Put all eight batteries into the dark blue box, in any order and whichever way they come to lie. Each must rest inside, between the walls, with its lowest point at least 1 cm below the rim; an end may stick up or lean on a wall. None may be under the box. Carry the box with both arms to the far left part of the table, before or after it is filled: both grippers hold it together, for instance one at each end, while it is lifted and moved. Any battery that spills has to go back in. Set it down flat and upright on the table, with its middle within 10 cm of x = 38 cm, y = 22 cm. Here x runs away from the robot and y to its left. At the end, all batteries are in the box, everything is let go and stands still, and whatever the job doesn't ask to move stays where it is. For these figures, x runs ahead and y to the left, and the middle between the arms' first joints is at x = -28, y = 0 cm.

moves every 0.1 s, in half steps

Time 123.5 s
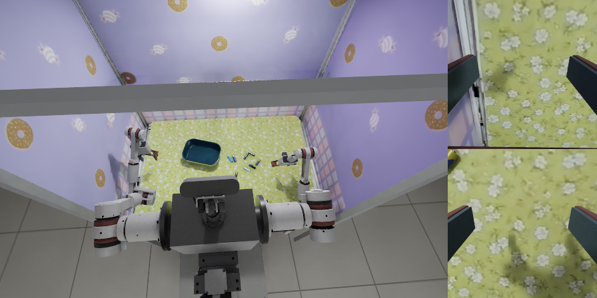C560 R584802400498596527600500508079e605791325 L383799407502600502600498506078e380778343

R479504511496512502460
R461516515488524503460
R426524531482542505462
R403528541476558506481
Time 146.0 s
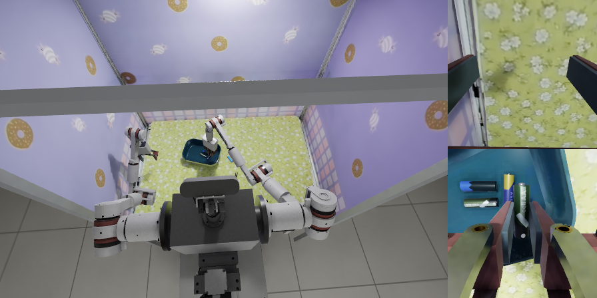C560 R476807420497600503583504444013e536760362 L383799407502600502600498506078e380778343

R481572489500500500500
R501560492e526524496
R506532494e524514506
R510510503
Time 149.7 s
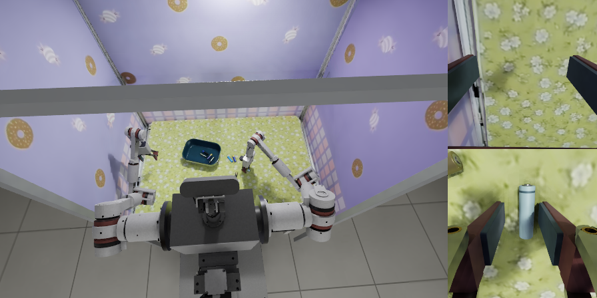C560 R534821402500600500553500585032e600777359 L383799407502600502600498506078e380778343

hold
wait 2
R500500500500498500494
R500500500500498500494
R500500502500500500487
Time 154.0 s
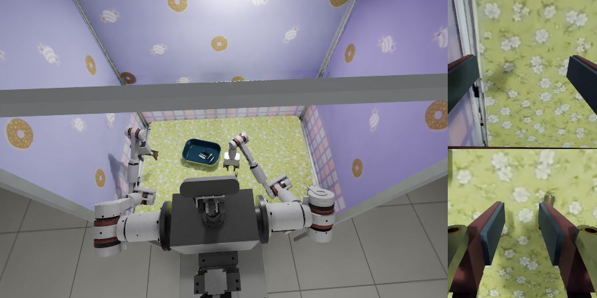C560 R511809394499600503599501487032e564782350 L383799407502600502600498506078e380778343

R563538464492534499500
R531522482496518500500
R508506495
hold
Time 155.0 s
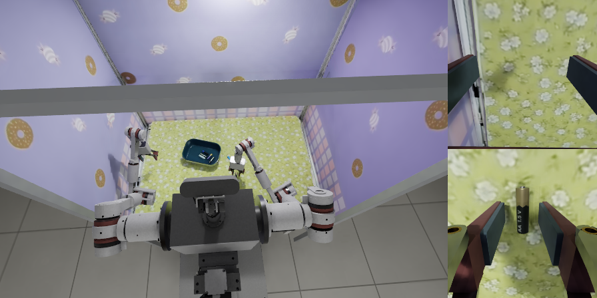C560 R517817391499600501597501477032e570786343 L383799407502600502600498506078e380778343

R502526498
R502518498
R502508500
hold
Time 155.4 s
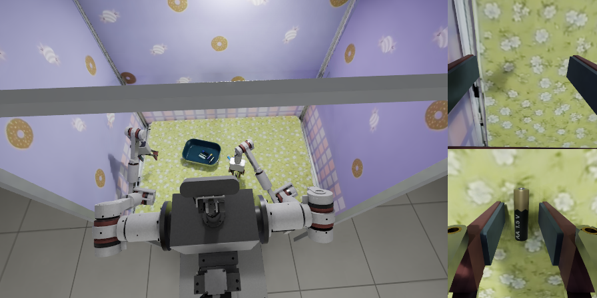C560 R517821391500600501598500479032e571787342 L383799407502600502600498506078e380778343

hold
hold
R500500500500500500494
R500502500500500500494
R500500500500500500487
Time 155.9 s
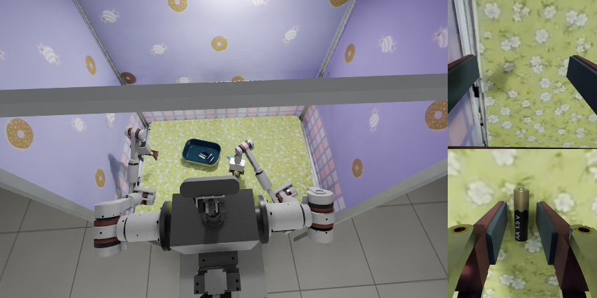C560 R517821391500600501598500479025e571787342 L383799407502600502600498506078e380778343

R500500500500500500487
R500500500500500500487
R500500500500500500490
R494472504500500500492
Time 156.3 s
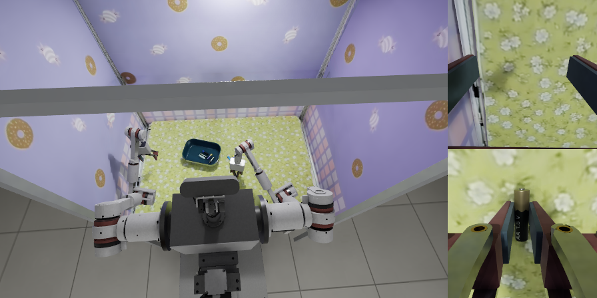C560 R518821391500600500598500479013e570787343 L383799407502600502600498506078e380778343

R490444505500500500495
R458424527504500504495
R427414543507500509504
R402432557511500513500
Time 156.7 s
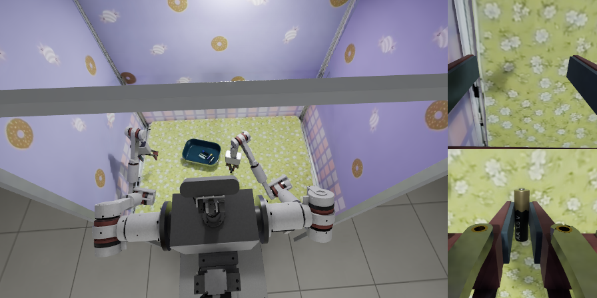C560 R510808396498600503598503479013e563781350 L383799407502600502600498506078e380778343

R391454565513500515500
R387476562515500515500
R383488564517500517500
R383502562515498517500e473476520
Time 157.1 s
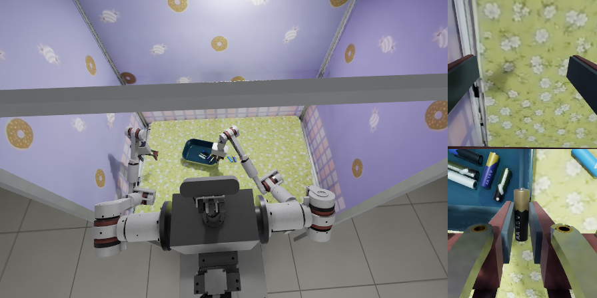C560 R483802412484598515596519480013e551774355 L383799407502600502600498506078e380778343

R385510562515500517500e481476521
R391522565517500515500
R392530561515498515500
R402544553511500513500
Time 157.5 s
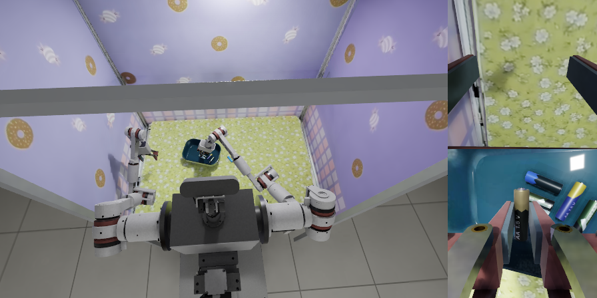C560 R460807426472592527593533483013e545770357 L383799407502600502600498506078e380778343

R413552546511500511500e485484511
R444552528506500506500e499490514
R477548516
R492526505
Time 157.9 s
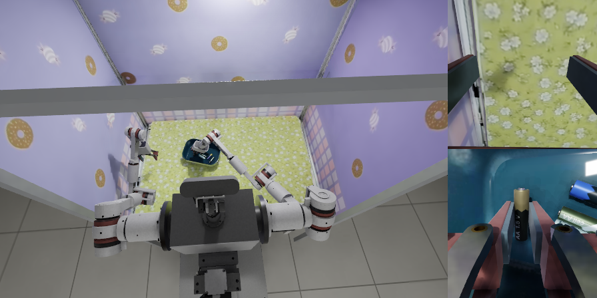C560 R450817432469590530592537484013e543768359 L383799407502600502600498506078e380778343

R498508500
hold
hold
R500498500502500502520
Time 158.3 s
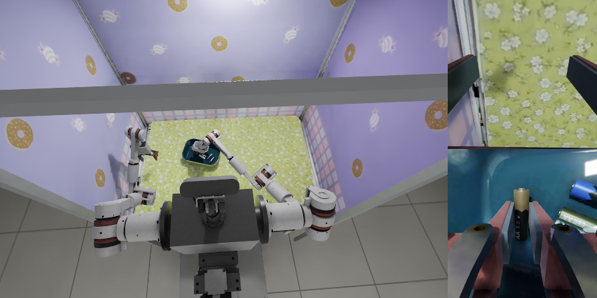C560 R450817432469590530592537484015e543768359 L383799407502600502600498506078e380778343

R500498500502500502520
R516476497498494496516
R532454494498488494500e527484538
R575442493497476488500e557488550
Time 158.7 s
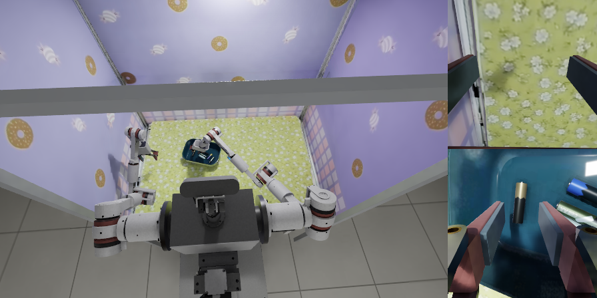C560 R453811429469592526594534491032e547766363 L383799407502600502600498506078e380778343

R619448490495464480500
R631454491494458478500
R633466489492454475500
R635476489492454475500
